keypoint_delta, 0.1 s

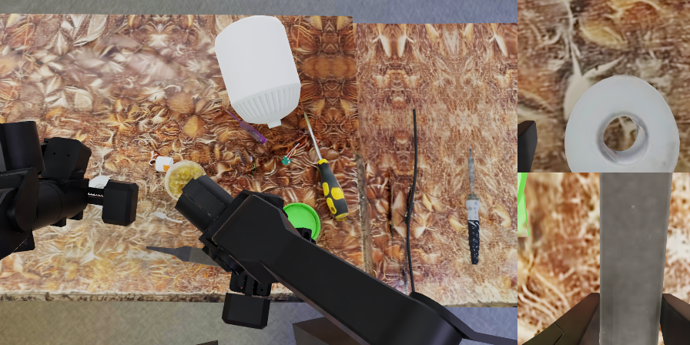R -6 620 64, 1 100 -1, -15 -1 -99, 21. L -267 595 179, 7 91 41, 99 -1 -15, 74. Camera 636, 0 94 33, 100 0 0

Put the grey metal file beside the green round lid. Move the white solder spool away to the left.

R501502501496499480503500521 L498459492506500498497501500
